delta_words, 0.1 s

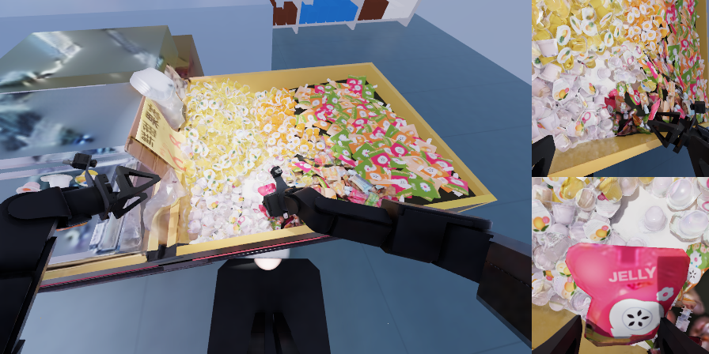R 22 543 220, -45 83 34, 83 26 49, 54. L -290 376 185, 53 61 59, 68 -72 12, 98. Base. Camera 747, 1 87 50, 100 -1 0

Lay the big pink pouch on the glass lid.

R left 16 up 21 near 4 tipaway 4 ccw 8 tipleft 8 close 6 L right 33 down 7 away 2 ccw 1 tipright 14 open 2 B500500500
